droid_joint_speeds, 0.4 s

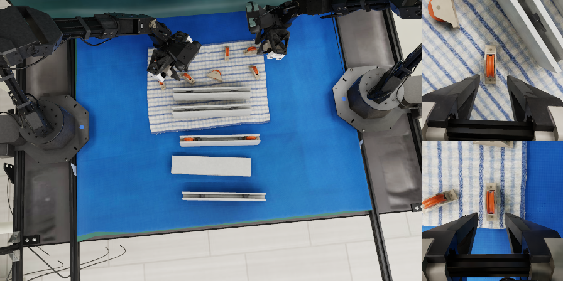R joints -41 5 40 34 31 -70, 199 -164 37, -1 41 -91, 100 2 0, 31. L joints 31 17 23 -32 47 92, 138 82 35, -27 -30 -92, -76 65 1, 32. Camera -284 25 959, 21 -1 -98, -10 -100 -1

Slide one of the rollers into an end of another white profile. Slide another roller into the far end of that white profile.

[-0.01, 0.13, 0.04, 0.21, -0.12, -0.25, 0.47, 0.00, 0.09, 0.04, -0.07, -0.11, 0.10, 0.45]
